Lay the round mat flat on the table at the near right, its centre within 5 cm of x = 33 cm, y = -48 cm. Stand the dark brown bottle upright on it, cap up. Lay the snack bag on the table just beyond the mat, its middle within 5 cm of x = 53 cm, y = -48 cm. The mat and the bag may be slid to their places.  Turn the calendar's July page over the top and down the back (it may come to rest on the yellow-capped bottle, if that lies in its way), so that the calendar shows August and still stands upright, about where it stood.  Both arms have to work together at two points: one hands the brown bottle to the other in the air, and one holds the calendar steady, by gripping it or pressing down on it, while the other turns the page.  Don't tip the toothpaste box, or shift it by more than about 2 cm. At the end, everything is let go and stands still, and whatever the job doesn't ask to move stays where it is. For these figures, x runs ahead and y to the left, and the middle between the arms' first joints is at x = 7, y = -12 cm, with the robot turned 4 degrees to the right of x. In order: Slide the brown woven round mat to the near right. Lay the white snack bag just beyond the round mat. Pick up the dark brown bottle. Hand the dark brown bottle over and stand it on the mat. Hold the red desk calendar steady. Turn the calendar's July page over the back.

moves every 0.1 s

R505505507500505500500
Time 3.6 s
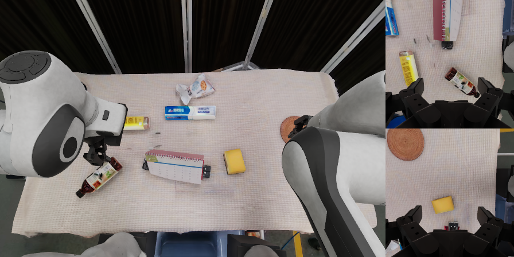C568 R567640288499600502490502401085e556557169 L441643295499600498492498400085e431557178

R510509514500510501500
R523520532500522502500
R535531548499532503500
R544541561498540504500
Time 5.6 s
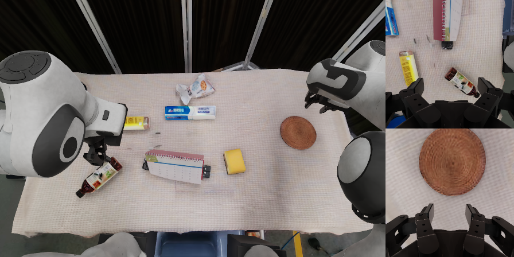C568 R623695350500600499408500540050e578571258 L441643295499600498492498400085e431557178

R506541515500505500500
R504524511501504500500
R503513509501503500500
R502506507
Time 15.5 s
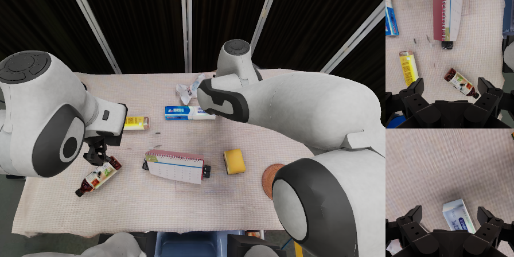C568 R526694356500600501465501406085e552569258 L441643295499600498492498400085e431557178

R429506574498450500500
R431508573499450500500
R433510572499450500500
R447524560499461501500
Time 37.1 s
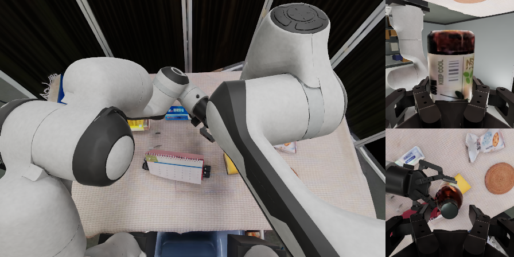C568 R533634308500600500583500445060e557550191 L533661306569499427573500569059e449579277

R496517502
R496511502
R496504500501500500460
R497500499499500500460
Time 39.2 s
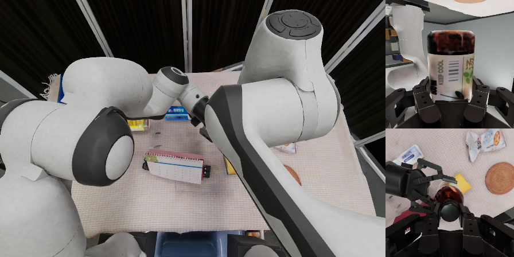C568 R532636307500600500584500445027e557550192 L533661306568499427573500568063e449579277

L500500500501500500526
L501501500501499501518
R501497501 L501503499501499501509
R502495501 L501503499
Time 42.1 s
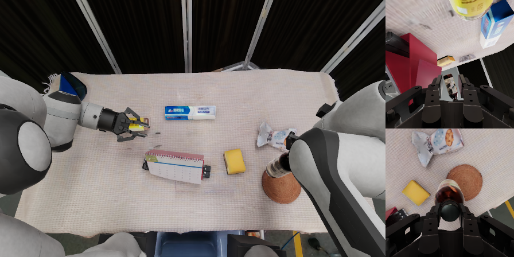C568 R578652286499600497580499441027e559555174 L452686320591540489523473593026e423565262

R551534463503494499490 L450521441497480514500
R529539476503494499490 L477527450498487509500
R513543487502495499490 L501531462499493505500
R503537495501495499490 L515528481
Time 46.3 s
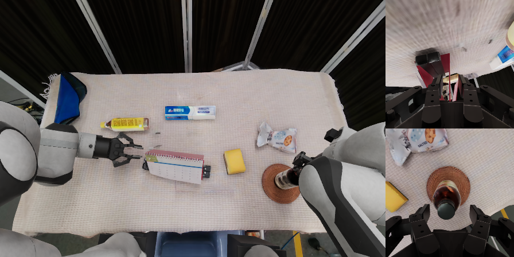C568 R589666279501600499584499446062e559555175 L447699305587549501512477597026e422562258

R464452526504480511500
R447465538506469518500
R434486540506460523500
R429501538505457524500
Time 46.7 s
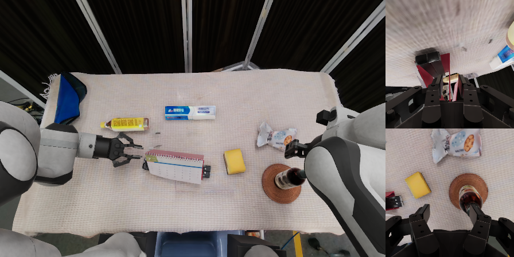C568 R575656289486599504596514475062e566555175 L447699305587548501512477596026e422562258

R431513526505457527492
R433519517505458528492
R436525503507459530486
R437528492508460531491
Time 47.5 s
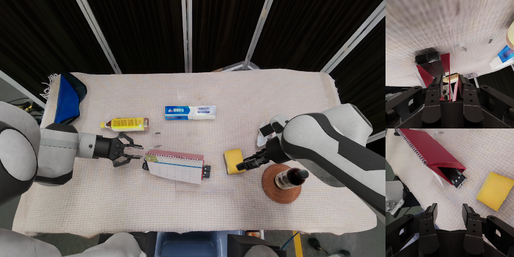C568 R537672286439578485562558553039e579552199 L447699305588548501512477596026e422562258

R429552473515474517500
R434556474514476514500
R450556479510485508500
R463556486506491503500
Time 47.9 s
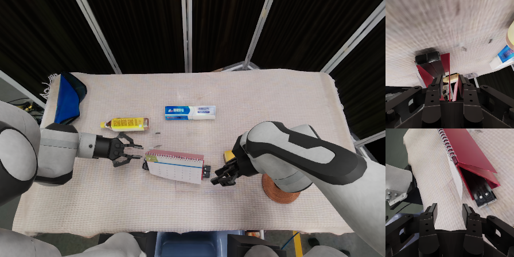C568 R517685278431570480538558572039e572550215 L447699305588548501512477596026e422562258

R478546492503496500500
R486537497
R493522503
R494510505
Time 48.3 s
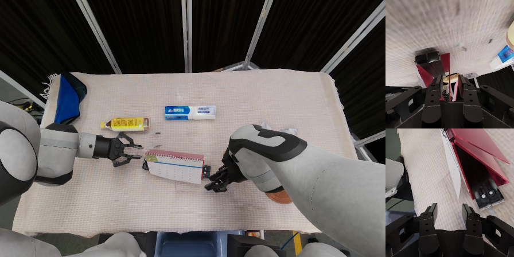C568 R514697275434572479537556574039e557551225 L447699305588548501512477596026e422562258

R494502505
R492498503500502503500
R491496502500502503500
R491496501500502503500
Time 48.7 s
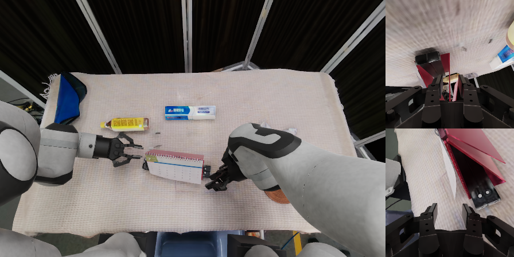C568 R514697276435573479538555574039e555551226 L447699305588548501512477596026e422562258

R491496500500501503500
R491496500500501503500
R491496500500501503500
R491496500500501503500
R491496500500501503500
R492496500500501503500
R495497500
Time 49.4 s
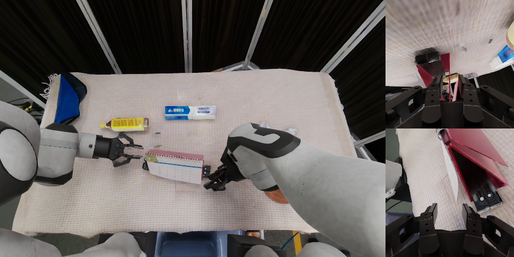C568 R513697276433572480537556574039e555551226 L447699305588548501512477596026e422562258

R497498500
R499498500
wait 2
L506505500
L513510501
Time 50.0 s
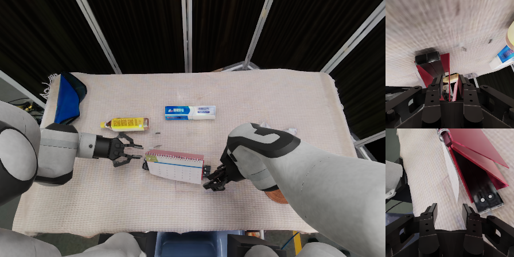C568 R512697276433571480537556574039e554551226 L447699305588548501512477597026e422562258

R494506499 L523516500
R489514499 L532520499
R484523496 L534522498
R481530493499499497500 L531522497500502503500
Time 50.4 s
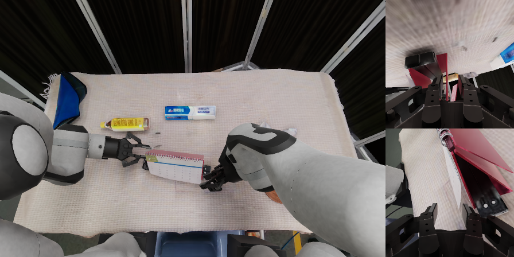C568 R509698276430569482537556574039e550552228 L456702306589546501510477597026e424564262

R480532492499498496500 L524519496501502504500
R481531491499498496500 L517516496501501504500
R484526493499498497500 L509511496501501504500
R488522494499498498500 L504508496501500504500
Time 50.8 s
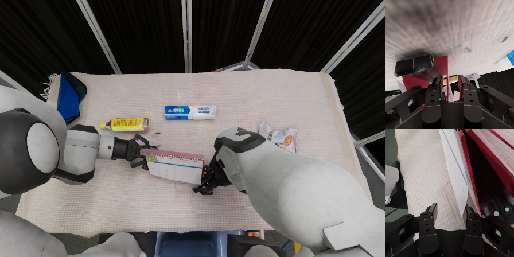C568 R502704274431570482537556574039e540555231 L461706305589546501511477597026e426566264

R494516496 L502506497501500504500
R497511498 L501505498501500504500
R500507500 L501505497501500504474
R502504500 L501505496501501504474
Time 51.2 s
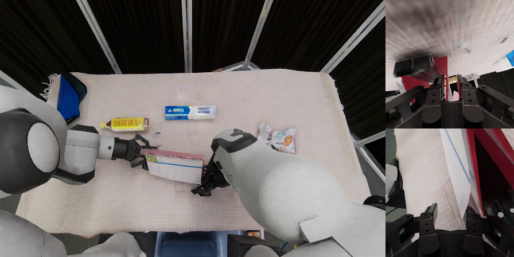C568 R502706273431570481536556574039e537557233 L461706306589546501511477597017e426566265

R502504501 L501505496501501504478
R502504500 L502504496500501504488
R502504500 L501504497500501504500
R503505499 L501504497500501504500
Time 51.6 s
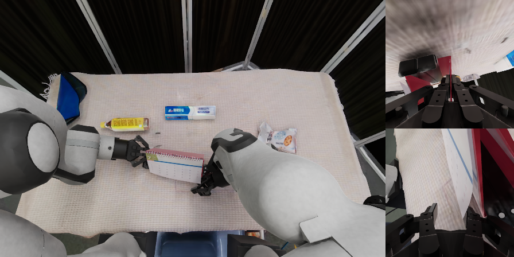C568 R501706273431570481536556574039e537557233 L461706305589546501511476597002e426566265

R503505499 L501504497500501504500
R503505499 L501504497500501504498
R503505499 L501504497500501504498
R503505499 L501504497500501504498
R502504499 L501504497500501504498
R502503499 L501504497500500504498
R501502500 L501504497500500503498
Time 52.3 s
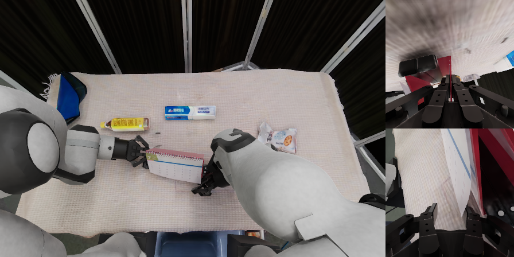C568 R502707273432571481537556574039e536557233 L461706305589546501511476597002e426566265

L501504497500500503498
L501504497500500503498
L501504497500500503498
L501504497500500503498
R497494490495503499500 L501504497500500503498
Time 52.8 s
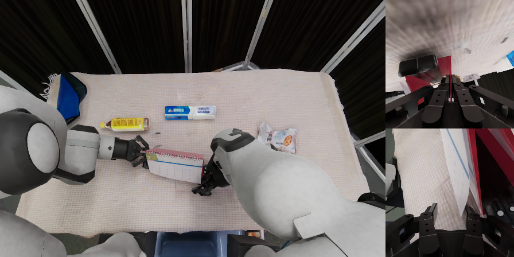C568 R502707273432571480537556574039e536557233 L461706305589546501511476597002e426566264

R493488481490507499500 L501504497500500503498
R491482475485510499500 L501504497
R491477470483512500500 L501504497
R490464468476515500508 L501504497
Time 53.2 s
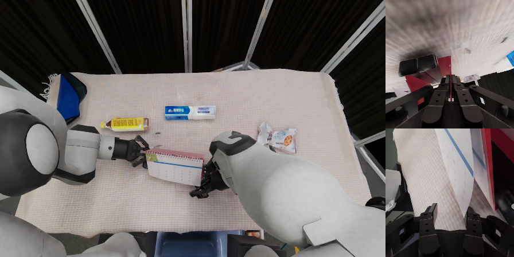C568 R500705269431569477544565563041e539556231 L461706305588547501511476596002e426565264

R489454466470517500508 L501504497
R490443471464520500510 L501504497
R492436476461523500505 L501504497
R494433482458527497506 L501504497
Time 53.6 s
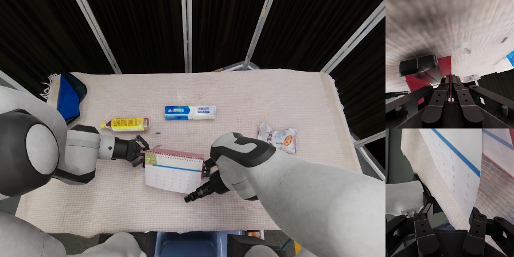C568 R497694263428562468555578528053e552552225 L461706305588547501511476596002e426565264

R495434485456529494500 L501504497
R495435492455530490500 L501504497
R495437499454530486500 L501504497
R497441507454530484500 L501504497
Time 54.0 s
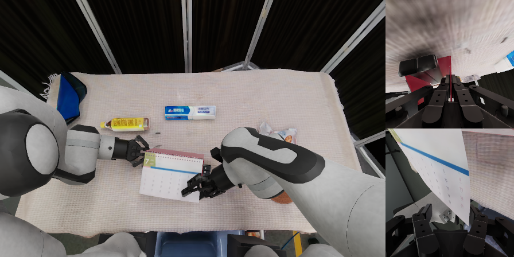C568 R496678263425555464564573477056e568550216 L461706305588547501511476596002e426565264

R499444514454530482500 L501504497
R502453524454530480500 L501504497
R505461532455529479500 L501504497
R508469538457529479500 L501504497
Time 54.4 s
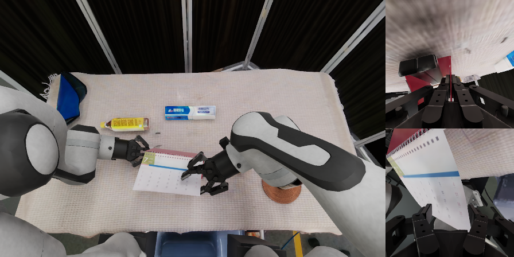C568 R496664271423552464560540431056e573550210 L461706305588547501511476596002e426565264

R509474542458528479500 L501504497
R511481546458528481500 L501504497
R511487549458528482500 L501504497
R512495551458527482500 L501504497
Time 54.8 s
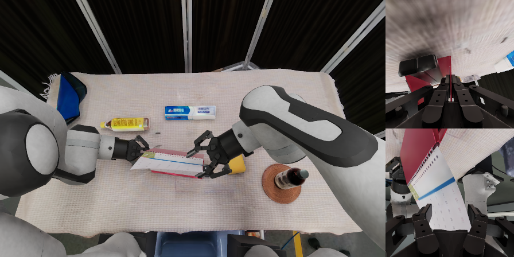C568 R499657285421551466539498408056e568550214 L461706305588547501511476596002e426565264

R512500553458528482500 L501504497
R512507554458528482500 L501504497
R513512555458529483500 L501504497
R511520552457530483500 L501504497
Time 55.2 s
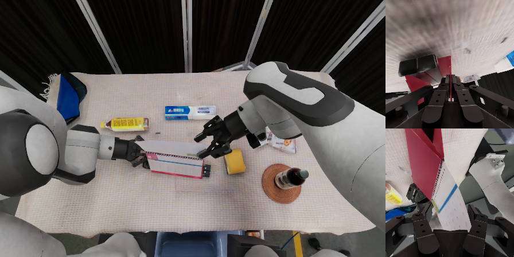C568 R503657297421552467513461409056e560551223 L461706305588547501511476596002e426565264

R510527550456531483500 L501504497
R504536543455531484500 L501504497
R499542537455531484500 L501504497
R495548529455531485500 L501504497
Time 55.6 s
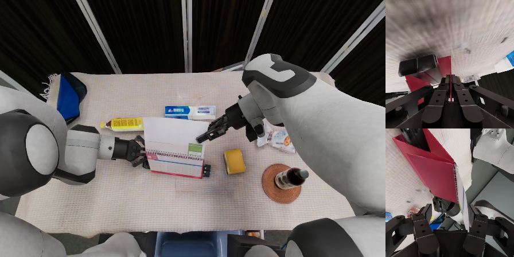C568 R505668310419551471474425440056e548557238 L461706305588547501511476596002e426565264

R493550523456530485500 L501504497
R492551515458530486500 L501504497
R492550510459529487500 L501504497
R494544503465526489500 L501504497
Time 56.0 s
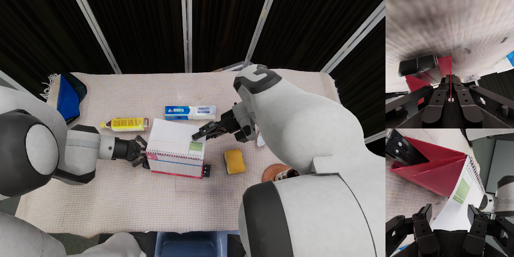C568 R503684313418551473452414485056e540564249 L461706305588547501511476596002e426565264

R496538499470524490500 L501504497
R497528500479519492500 L501504497
R498519500485515493500 L501504497
R499510501491510495500 L501504497
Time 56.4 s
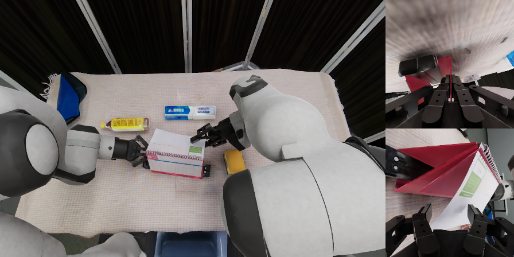C568 R502693311417550475446417512056e536569254 L461706305588547501511476596002e426565264

R499503502495507496500 L501504497
R499499503498503497500 L501504497
R499498503500501498500 L501504497
R499498503 L501504497
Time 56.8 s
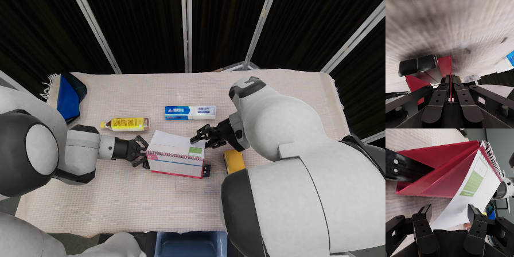C568 R502694311418550474445418515056e535569254 L461706305588547501511476596002e426565264

R500498503 L501504497
R501498504 L501504497
R501498504 L501504497
R501498504 L501504497
R501498504 L501504497
R501498504 L501504497
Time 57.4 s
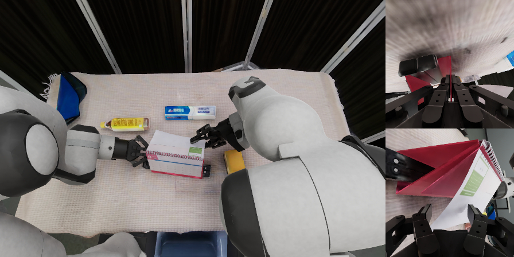C568 R502695311418551475445418514056e535569254 L461706305588547501511476596002e426565264

R500497503 L501504497
R499497501 L501504497
R499496500 L501504497
R499497499 L501504497
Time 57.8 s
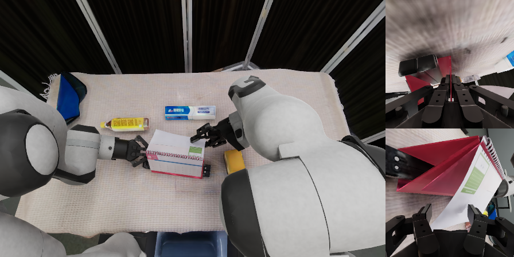C568 R502695312418552475444418514056e536569254 L461706305588547501511476596002e426565264

R499496499 L501504497
R499496499 L501504497
R509493494500500500505 L501504497
R519490490501499501505 L501504497
R530485487501500501507 L501504497
R538480484 L501504497
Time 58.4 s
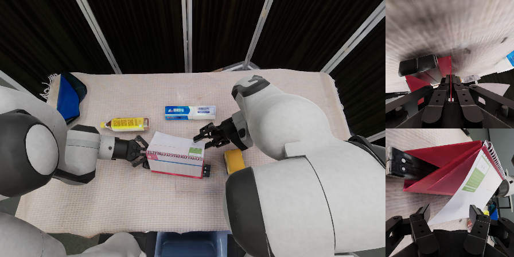C568 R506694312419553475443419515063e538568254 L461706305588547501511476596002e426565264

R541465484499501501500 L501504497499500502524
R540451484497501500500 L501504497499500502524
R544448500492500486500 L502503497499500501520
R548450516488500471500 L502499499500500500511
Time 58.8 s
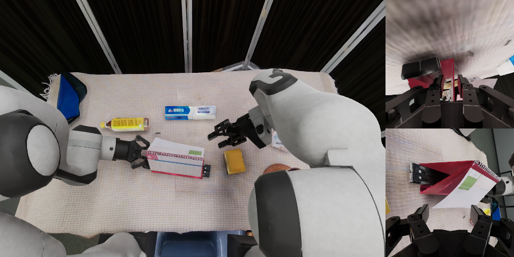C568 R521685312423558473436425518065e544563249 L462707305587549501513477596025e426565264

R553453530484499461500 L493494500
R555456541483498456500 L485489500
R555459545483499455500 L472480500
R556462543483499455500 L460471500
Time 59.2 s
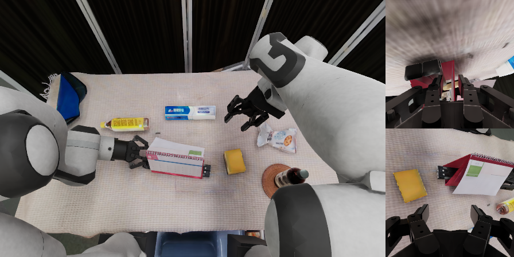C568 R537670324452580464412459526065e546560245 L458707305586551501513476596026e426565263

R552468538484500460500 L457460499500500498525
R547473534485500465500 L460452499499500496525
R536482525488500473500 L470454498498500496530
R529487518490500479500 L479460497498501496521
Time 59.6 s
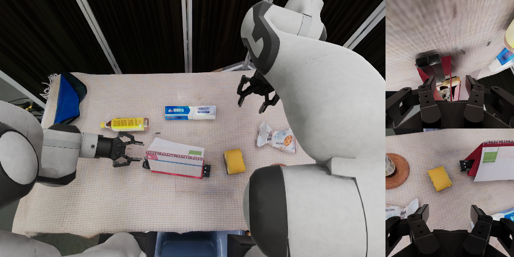C568 R549661334478587456405491530065e542565251 L447699306586551503512475596052e423561257

R520493509492500487500 L489470496498501496512
R514495502494500492500 L495479494497501496500
R508499499496499496500 L498484493497501496500
R504502497498498499500 L498487492497501496500
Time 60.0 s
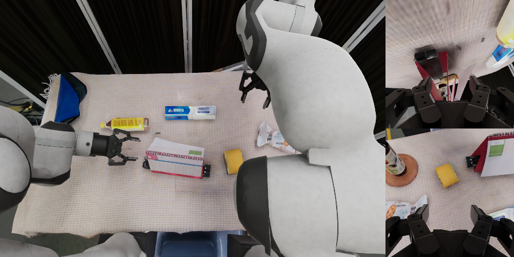C568 R551661337484588455405498530065e540568255 L446696307586551503512474596060e423559254

R503501495 L498487492497502497500
R503501495 L498487492497502497500
R503501495 L498487492497501497500
R503501495 L498487493497501497500
R503501495 L498487493497501497500
R503501495 L498487493497501497500
R503500496 L498487493497501497500
R502499496 L498487493497501497500
